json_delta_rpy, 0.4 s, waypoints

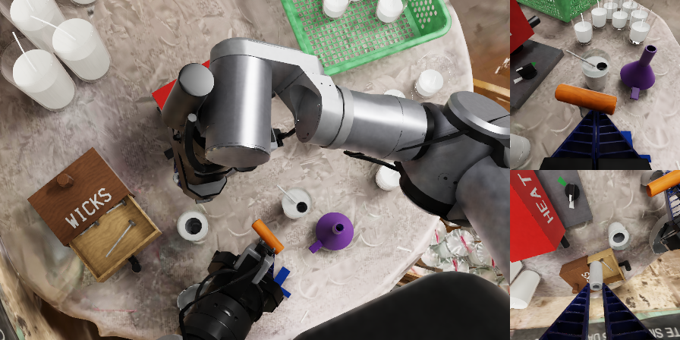R 376 61 197, 5 27 -96, -99 16 -1, 18. L 241 -23 59, 45 -70 -55, -84 -54 -1, 3. Camera 184 30 1044, 18 -8 -98, -41 -91 0

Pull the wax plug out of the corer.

{"right": {"position": {"x": -0.1, "y": 0.0, "z": -0.2}, "grip": 0.00}, "left": {"position": {"x": 0.4, "y": 0.0, "z": 0.4}, "rotation": {"roll": -0.2, "pitch": 0.0, "yaw": 0.1}, "grip": 0.14}}
